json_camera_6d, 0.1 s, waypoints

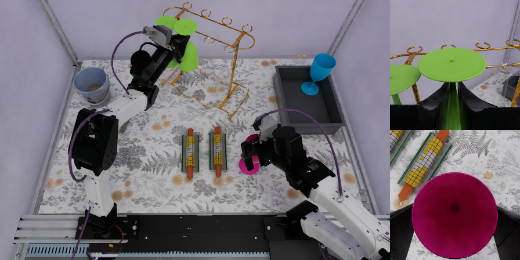R 194 62 901, -40 -33 85, 87 -44 24, 90. L -31 -305 889, 58 -81 7, 79 54 -28, 11. Camera 945, -1 -50 -86
{"right": {"position": [0.194, 0.062, 0.901], "rotation": [-0.293, -0.838, -0.460, 0.867, -0.436, 0.243], "gripper": 0.090}, "left": {"position": [-0.031, -0.305, 0.889], "rotation": [-0.190, -0.216, -0.958, 0.791, 0.544, -0.279], "gripper": 0.011}}

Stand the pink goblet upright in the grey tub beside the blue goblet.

{"right": {"position": [0.195, 0.062, 0.902], "rotation": [-0.289, -0.834, -0.469, 0.866, -0.437, 0.243], "gripper": 0.091}, "left": {"position": [-0.030, -0.304, 0.895], "rotation": [-0.189, -0.232, -0.954, 0.793, 0.537, -0.287], "gripper": 0.000}}
